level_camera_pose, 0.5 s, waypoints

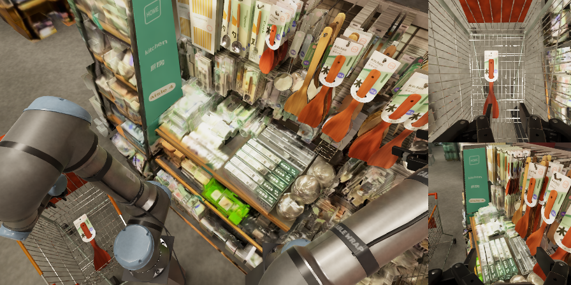R 445 468 315, -44 53 72, 86 1 51, 88. L -655 1015 361, -2 100 3, 74 0 67, 43. Camera 1884, 1 84 55, 100 -1 0
R611617329456553572586501551088 L336754340498600503574500567043

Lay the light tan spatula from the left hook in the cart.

L342738385475596514586516548044
